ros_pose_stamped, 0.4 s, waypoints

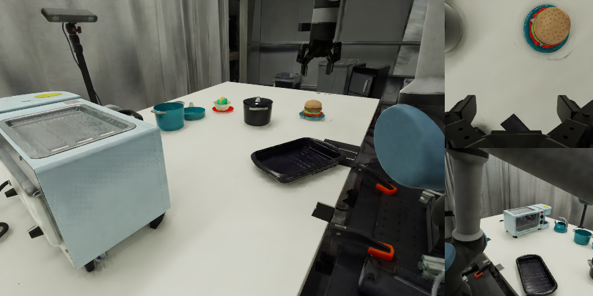R 418 -381 194, 0 0 -100, -67 -74 0, 85. Camera 187 496 348, 52 -72 -45, -82 -58 -3
pose: {position: {x: 0.4184, y: -0.3807, z: 0.1936}, orientation: {x: 0.934, y: -0.358, z: 0.002, w: 0.002}}
gripper: {position: 0.0850}

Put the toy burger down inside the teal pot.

pose: {position: {x: 0.4426, y: -0.4829, z: 0.1484}, orientation: {x: 0.934, y: -0.358, z: 0.001, w: 0.001}}
